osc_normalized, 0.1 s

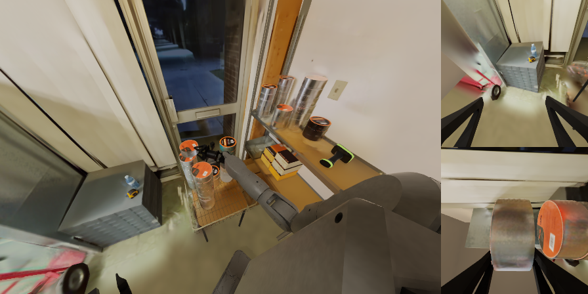R 700 -368 -5, 94 35 0, 1 0 -100, 52. L 444 249 37, 93 0 -38, -11 -95 -28, 89. Base. Head -51 43. Camera 180 -6 601, 46 -56 -68, -77 -63 -1

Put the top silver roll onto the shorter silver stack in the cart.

[-0.011, 0.000, -0.056, 0.002, 0.004, 0.000, 0.76, 0.000, 0.000, 0.000, 0.000, 0.000, 0.000, -0.98, 0.000, 0.000, 0.000, 0.000, 0.000]
